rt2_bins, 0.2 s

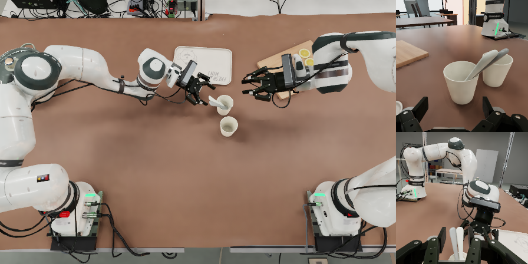R 397 -157 243, 0 97 -25, 100 3 8, 40. L 450 -37 69, -37 -84 -39, -91 41 -1, 89. Camera -86 17 1037, 35 1 -94, 0 -100 -1

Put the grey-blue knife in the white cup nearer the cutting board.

0 128 128 128 128 128 128 141 128 129 128 128 128 128 0
